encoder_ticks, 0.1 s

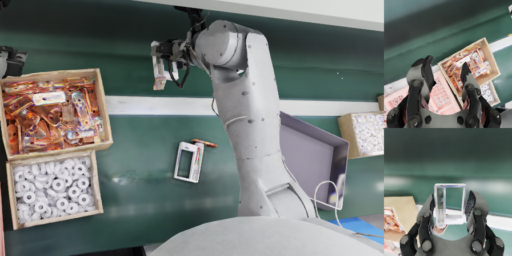R joints -58 -96 79 -80 -82 16 80, 513 -83 73, 36 21 -91, 0 -97 -22, 62. L joints 77 -74 -96 -119 54 -13 -88, 436 242 200, 53 -31 -79, -37 -92 11, 47. Camera 143 207 840, 23 -39 -89, -10 -92 38
1388,956,2942,1142,1111,2230,2957,62,2929,1201,955,699,2666,1904,1052,47

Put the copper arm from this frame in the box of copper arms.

1348,930,3044,1065,1155,2331,2986,21,2883,1272,1097,694,2652,2009,1054,46
